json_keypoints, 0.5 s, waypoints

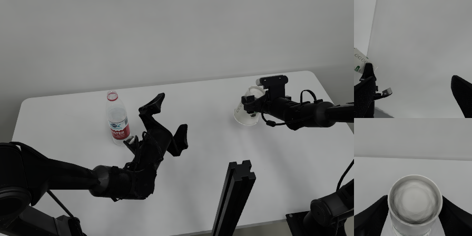R 376 -227 160, 83 18 -54, 16 -98 -8, 64. L 251 52 269, 89 -46 -4, 29 48 83, 99. Camera -235 102 834, 64 -9 -77, -13 -99 0
{"right": {"points": [276.6, -248.5, 224.2, 369.0, -185.9, 163.3, 382.3, -268.5, 156.4]}, "left": {"points": [144.8, 107.1, 274.8, 268.5, 80.1, 318.7, 233.8, 23.2, 220.2]}}

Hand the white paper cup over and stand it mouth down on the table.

{"right": {"points": [274.0, -264.7, 190.8, 363.9, -210.4, 119.7, 375.4, -291.6, 119.5]}, "left": {"points": [145.1, 107.1, 275.9, 269.2, 79.9, 318.9, 233.7, 23.9, 219.1]}}
